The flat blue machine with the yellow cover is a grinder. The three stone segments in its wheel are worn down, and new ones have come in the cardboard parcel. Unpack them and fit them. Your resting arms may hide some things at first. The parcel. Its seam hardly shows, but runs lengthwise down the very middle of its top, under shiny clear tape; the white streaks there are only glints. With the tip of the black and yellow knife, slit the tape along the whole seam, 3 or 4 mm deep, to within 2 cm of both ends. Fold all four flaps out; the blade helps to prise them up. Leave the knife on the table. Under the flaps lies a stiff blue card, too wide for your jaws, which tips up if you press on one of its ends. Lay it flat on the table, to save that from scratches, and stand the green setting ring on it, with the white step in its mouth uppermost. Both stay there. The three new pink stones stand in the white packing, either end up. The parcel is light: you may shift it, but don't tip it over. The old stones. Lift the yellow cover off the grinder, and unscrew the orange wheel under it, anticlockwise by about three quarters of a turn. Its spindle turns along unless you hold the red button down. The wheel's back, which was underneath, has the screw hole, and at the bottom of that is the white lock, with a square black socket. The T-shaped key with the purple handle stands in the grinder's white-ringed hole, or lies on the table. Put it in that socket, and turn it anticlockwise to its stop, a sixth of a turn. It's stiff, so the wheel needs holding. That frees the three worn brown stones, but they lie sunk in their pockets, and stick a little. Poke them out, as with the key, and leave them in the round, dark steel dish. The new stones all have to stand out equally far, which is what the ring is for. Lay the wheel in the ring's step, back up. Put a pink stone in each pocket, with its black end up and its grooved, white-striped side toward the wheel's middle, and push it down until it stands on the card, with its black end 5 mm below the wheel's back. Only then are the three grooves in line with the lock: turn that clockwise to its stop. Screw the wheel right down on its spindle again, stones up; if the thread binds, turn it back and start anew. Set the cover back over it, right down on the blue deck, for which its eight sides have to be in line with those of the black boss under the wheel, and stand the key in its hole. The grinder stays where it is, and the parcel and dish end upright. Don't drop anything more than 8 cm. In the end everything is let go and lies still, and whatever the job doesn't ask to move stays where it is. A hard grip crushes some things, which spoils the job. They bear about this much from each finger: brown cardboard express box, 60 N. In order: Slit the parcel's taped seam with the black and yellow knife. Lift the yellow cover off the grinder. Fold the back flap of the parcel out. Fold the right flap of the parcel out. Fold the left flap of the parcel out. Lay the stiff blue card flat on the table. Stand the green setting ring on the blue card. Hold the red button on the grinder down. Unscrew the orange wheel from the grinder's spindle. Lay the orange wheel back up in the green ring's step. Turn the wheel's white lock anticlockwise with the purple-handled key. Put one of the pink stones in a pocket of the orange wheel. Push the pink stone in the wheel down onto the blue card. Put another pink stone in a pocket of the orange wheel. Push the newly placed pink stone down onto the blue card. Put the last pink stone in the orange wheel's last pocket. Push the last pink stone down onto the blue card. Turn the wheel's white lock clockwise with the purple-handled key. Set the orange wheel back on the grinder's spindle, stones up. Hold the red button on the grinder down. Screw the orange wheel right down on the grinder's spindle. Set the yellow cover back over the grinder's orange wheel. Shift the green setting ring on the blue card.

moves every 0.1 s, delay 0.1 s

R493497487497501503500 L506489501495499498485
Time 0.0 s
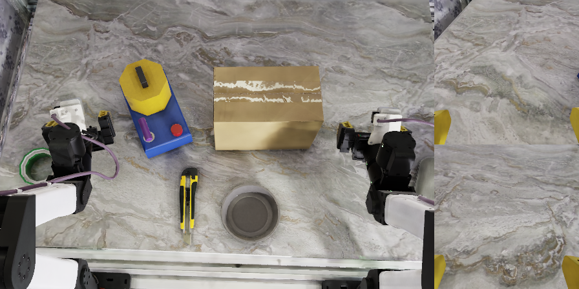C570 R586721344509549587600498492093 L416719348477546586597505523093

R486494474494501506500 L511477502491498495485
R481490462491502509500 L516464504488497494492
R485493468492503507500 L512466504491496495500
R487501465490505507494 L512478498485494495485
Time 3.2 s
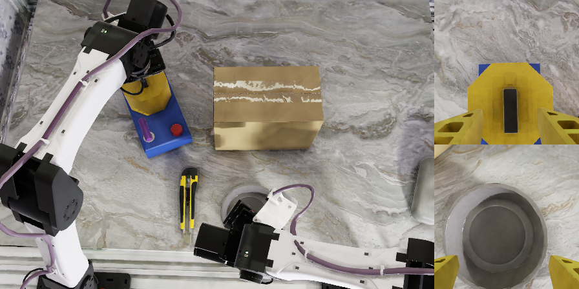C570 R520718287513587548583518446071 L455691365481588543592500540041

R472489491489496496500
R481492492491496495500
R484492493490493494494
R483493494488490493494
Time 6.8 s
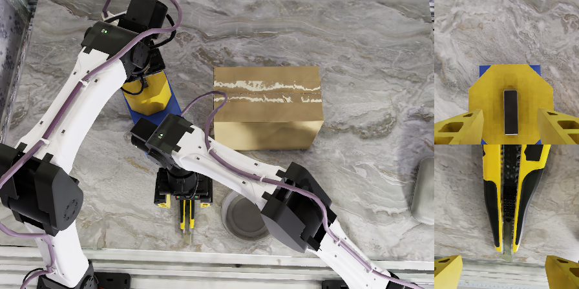C570 R480724296497595469600504501065 L455690365481588543592500540041

hold
hold
R498512501 L501507502
R497521500501500499500 L502513505500500499500
R497523500 L503515504
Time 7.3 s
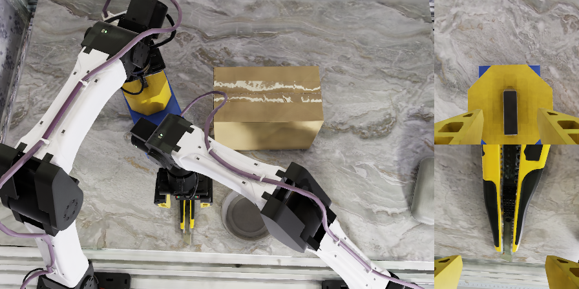C570 R480725296497595468600503501065 L455690365481588544592500540041

R498526500501501499500 L502518503
R499525499 L502519502
R499523499501500500500 L502519502
R498519500 L502516502
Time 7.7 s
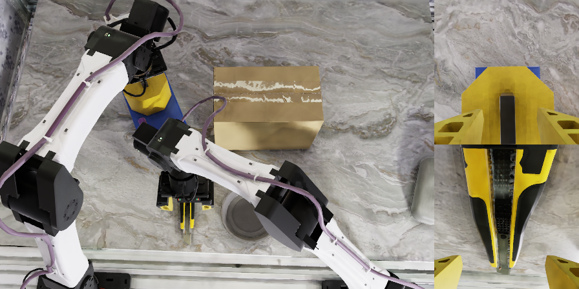C570 R481730295500594467600501501065 L455694366481588544592499540041

R497513501 L502515501
R497510500 L501516499
R497509500 L500517497497500500500
R497508500 L500515496
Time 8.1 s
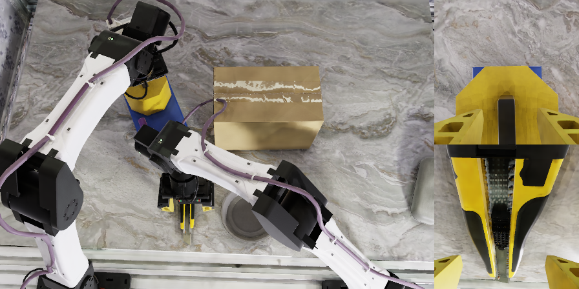C570 R481732295500594467600501501065 L455697366481588544592500540041

R498508500 L500513497498500500500
R498506500 L500512497
R498504500 L501508498
R498501501 L501505499
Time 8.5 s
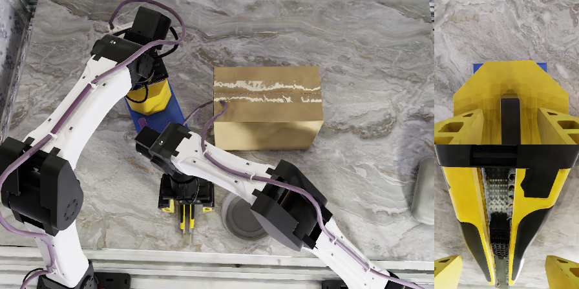C570 R481734295499594467600501501065 L455700365481588543592501540041

L501505498
L500506498
L500506498
L500505498
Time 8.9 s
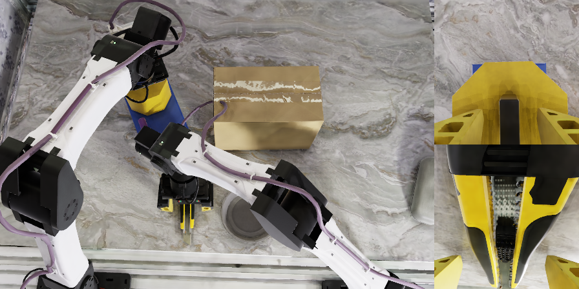C570 R481734296498595468600502501065 L455700366481588543592501540041

L501503499
L501502499
L501502499
L501502499
hold
R501499499500500499460 L501501500499500499460
R501499499500500499460 L501501500499500499460
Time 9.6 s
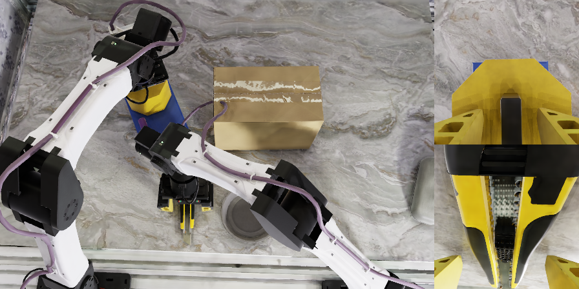C570 R481734296498595468600502501056 L455701365481589542592501540029

R501499499500500499460 L500501500499500499482
R501499499500500499466 L500501500499500500487
R501499499500500499466 L500501500499500500486
R501499500500500499466 L500501500499500500486
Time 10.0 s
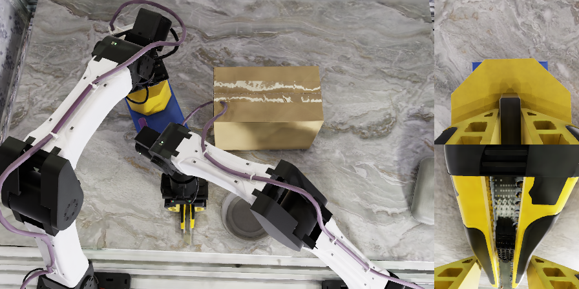C570 R481734296498595468600502501035 L455701365481589542592501540014

hold
hold
hold
hold
hold
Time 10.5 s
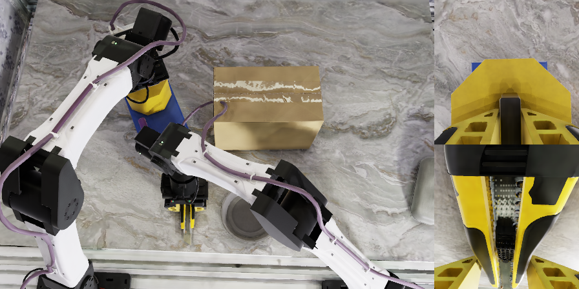C570 R481734296499595468600502500035 L455701365481589542592501540014

hold
hold
hold
hold
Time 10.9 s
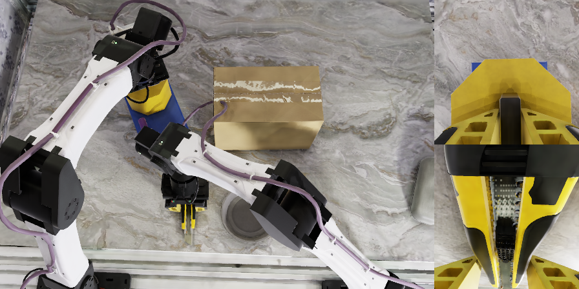C570 R481734296500595468600501501035 L455701365481589542592501540014

R498477500502500502490 L498483493497500501490
R498455500504501502490 L496465488494500502490
R497440501511502506490 L490452488498500500490
R497429502518504509490 L484444486503500499490
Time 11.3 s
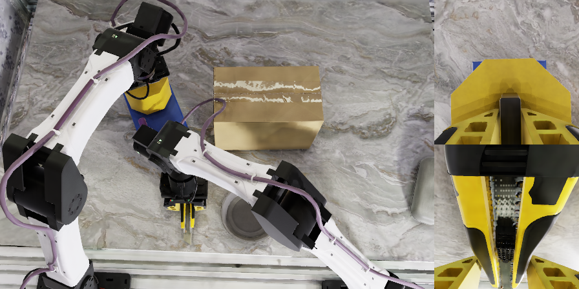C570 R481731296500595469600500500035 L455698365481590539592503540014

R499428502522504511490 L470455478505500500490
R498431504523505512490 L461458472507500500490
R497444507521505512490 L455459468509500501490
R495456512520505511490 L452468459506501503490
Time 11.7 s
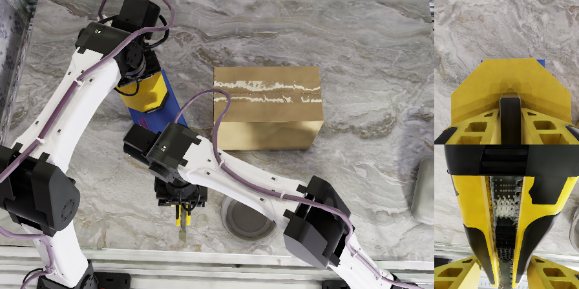C570 R480712294494599486600506499035 L452691363485590541592497540014

R494462514520505512490 L449478456503501505490
R493460515520505513490 L455482463505502503490
R492463514518504513490 L469480476507503502490
R492464518518503515490 L479486478510503500490
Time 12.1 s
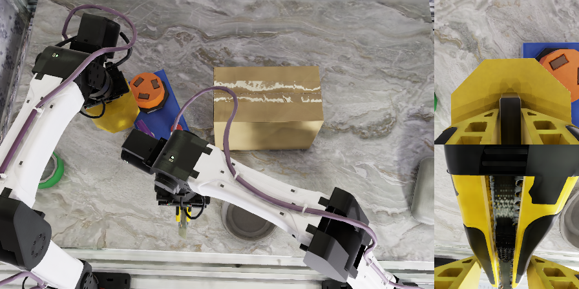C570 R481704295491600500600509497035 L437690349483592536591501541014

R494468522519503516490 L486493476512503499490
R496470524520503517490 L486500470512503499490
R493470523518503517490 L487493480513502499490
R491467527519503518490 L489489484514501500490
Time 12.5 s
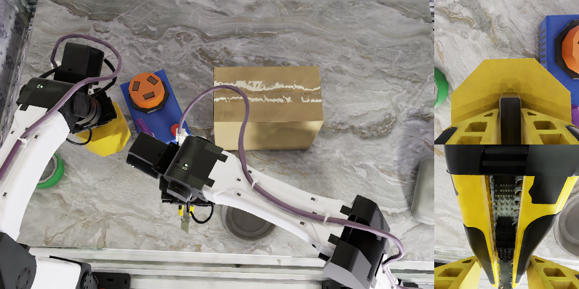C570 R483700298487598512599514497034 L433696337485593534592501539014

R491466530520503519490 L491491482514501501490
R494467533521503519490 L491496473512501502490
R494468530519502518490 L491493478511501502490
R494464534520502519490 L489491479511500503490
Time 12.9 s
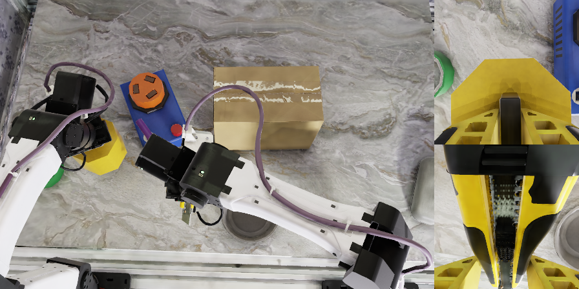C570 R484697301481595523598521497034 L431699327485592536592500539014

R494462539521502519490 L487492476510500503490
R496461542523502519490 L484496468509500504490
R495462537521502518490 L484494474508500504490
R495459537522501518490 L482496473507499505490
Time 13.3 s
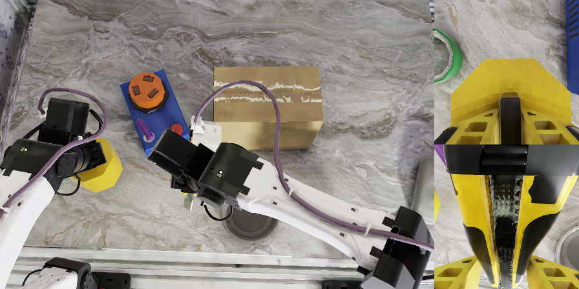C570 R486694307475591533596528498034 L428701317486592538592499538014

R495456538523501519490 L480499469505499505490
R497453542524501519490 L477503461504499506490
R497454538522502518490 L479500467504499506490
R497450537524502518490 L479501468505500505490
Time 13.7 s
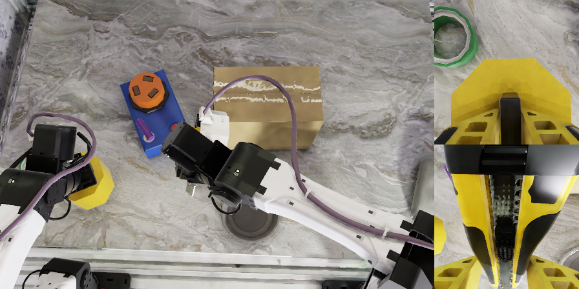C570 R488691314469585544594534501034 L424703308484591539592499540014

R498448537526502519490 L477504467505501505490
R500446538527502519490 L475507463505501505490
R502437541531503521490 L481516470506502505490
R502429543534504522490 L486525481506504504490
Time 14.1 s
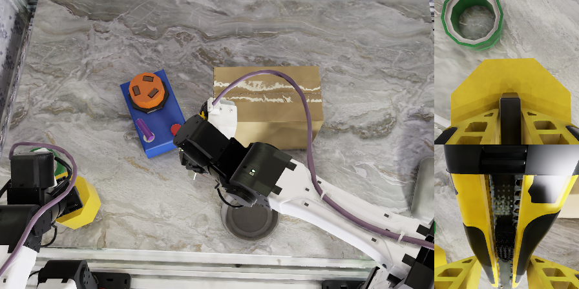C570 R489687320465576554592539505034 L417705297481590540590500543014

R500435534529504520490 L493520492505505504490
R502430533531505520490 L495509501506504504490
R505427533533507521490 L497499509508504504490
R513427536535510518490 L497499510509503504490
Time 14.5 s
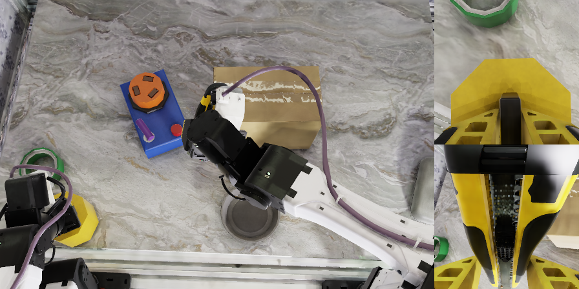C570 R490679327460562567589545511034 L415713290481591537591501542014

R511433532529509517490 L496498510509502504490
R515431533530511515490 L496501509508502504490
R520439538527513509490 L497501507507502503490
R527446545526517503490 L497501506506502503490
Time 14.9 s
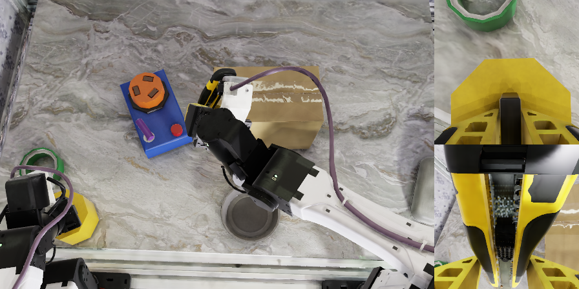C570 R493672334463548580588546514034 L415714291481590540591501542014

R524451538522515503490 L497500505506502503490
R520458542519515500490 L497500505505502503514
R517464546517514498490 L497500505505501503500
R513465539515511500490 L497500505505501503500
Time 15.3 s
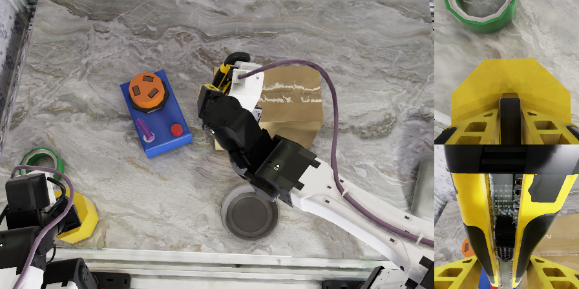C570 R499670343476542588593537508034 L415714292481590540591501541020

R511473529515509503490 L498499502504501503508
R507477519515506506490 L498500497501500502508
R504483515514504508490 L498485499501500501500
R504493513512503507490 L498471502502501501500
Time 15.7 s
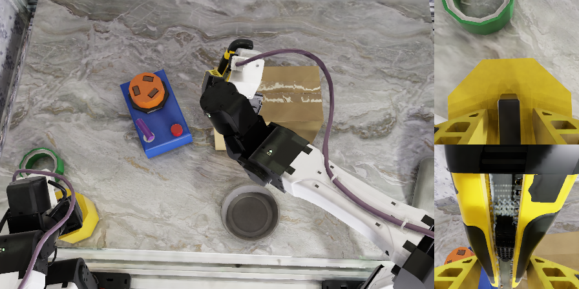C570 R502670349484540590595531503034 L415715292481589542592501540033

R505500511510503505490 L498456505504501501500
R505493511510503506490 L499461505503501501500
R504484511510503507490 L504472507505506499500
R505484510509503506490 L509482508507513497500
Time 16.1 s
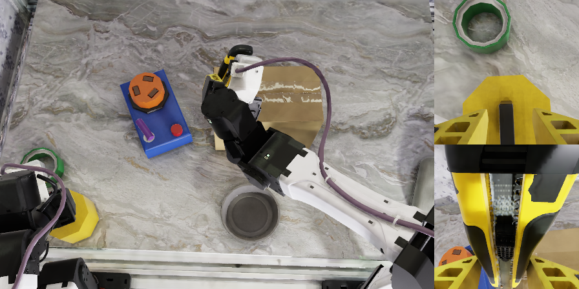C570 R502675349484538591595531503034 L415704295481585549593499538033

R505484510509503506490 L514480514511518496494
R505484510509503506490 L517475522515521496494
R505484510509503506490 L524472531519524496492
R504484509508502505490 L526471536521525497500
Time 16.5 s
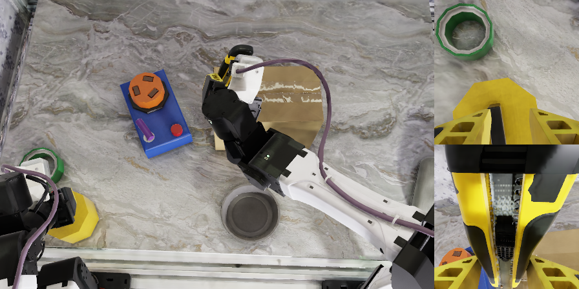C570 R502674350485537592595532503034 L418702297492583555597493525027

R503484507507502505490 L530472541522525497494
R501485505506501505490 L533476543522524496500
R498485503505501505490 L527483533516518497500
R497485501504500505490 L527487533515517496500
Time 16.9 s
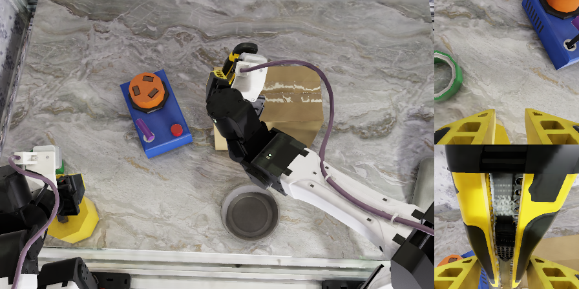C570 R504674351486534593595531502034 L426697306509573568599487501021

R497487501503500504490 L528486535516516496500
R497489500502499504490 L527487533515515497500
R498491499502499503490 L530486535516516497492
R498493499 L532483537518516496492
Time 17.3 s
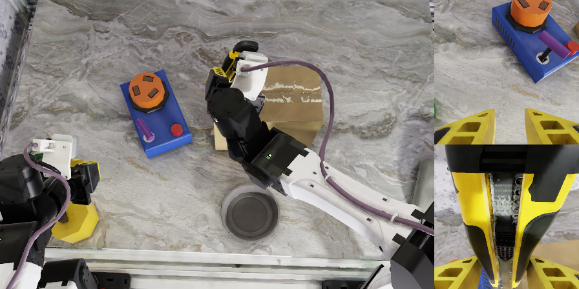C570 R504673352486532594594534503034 L433697314522566572598484484020

R498494499 L528484533516514496500
R499495499 L530482534517516496500
R499496498 L532478537520517496500
R499496498 L530479532518516496500
